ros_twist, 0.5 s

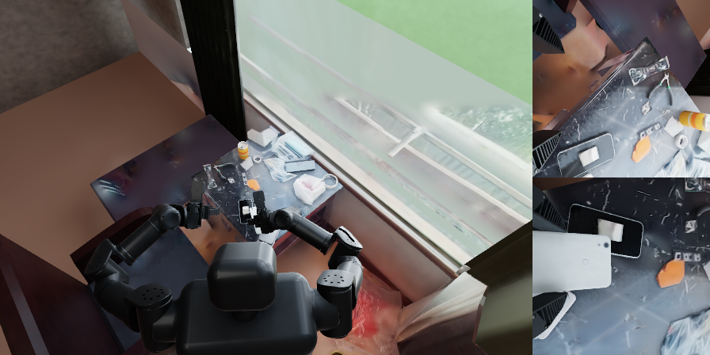R 508 -54 54, 48 11 -87, 20 -98 -1, 71. L 526 176 157, 56 -10 -82, -18 -98 0, 87. Camera -170 -42 1420, 55 -3 -83, -7 -100 0

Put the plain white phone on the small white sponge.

right_twist: {linear: {x: 0.018, y: 0.018, z: -0.001}, angular: {x: 0.00, y: 0.00, z: 0.00}}
right_gripper: {position: 0.054}
left_twist: {linear: {x: 0.000, y: 0.000, z: 0.000}, angular: {x: 0.00, y: 0.00, z: 0.00}}
left_gripper: {position: 0.088}
